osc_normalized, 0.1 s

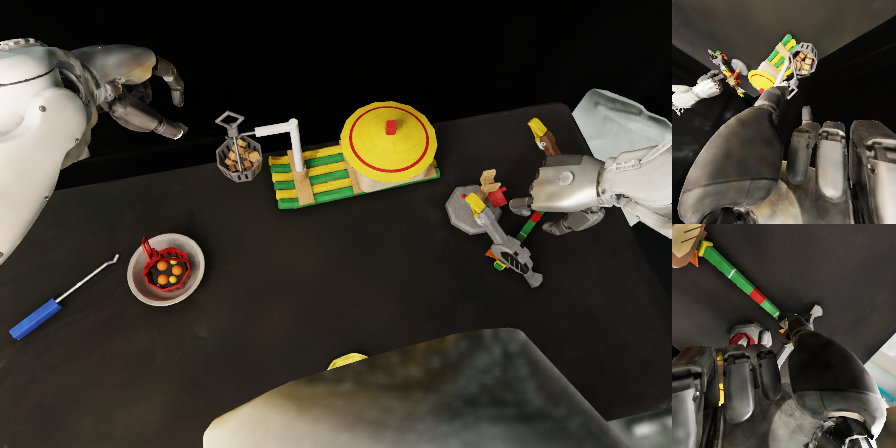R 448 -370 67, 11 -14 -99, -79 -62 0, 27, tips -54 -72 200, -50 -107 199, -28 -75 100, -8 -78 94, 10 -86 82. L 613 168 273, 3 -30 -95, 100 3 2, 35, tips -49 74 196, -47 118 196, -26 77 97, -6 80 93, 13 86 84. Camera 180 34 788, 41 -8 -91, -20 -98 0

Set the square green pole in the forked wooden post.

[0.012, -0.006, -0.051, 0.000, 0.000, 0.000, 0.36, 0.000, 0.000, 0.000, 0.000, 0.000, 0.000, 0.000, 0.000, 0.000, 0.000, 0.000, 0.000, 0.000, 0.000, 0.000, 0.000, 0.000, 0.000, 0.000, 0.000, 0.000, 0.25, 0.000, 0.000, 0.000, 0.000, 0.000, 0.000, 0.000, 0.000, 0.000, 0.000, 0.000, 0.000, 0.000, 0.000, 0.000]
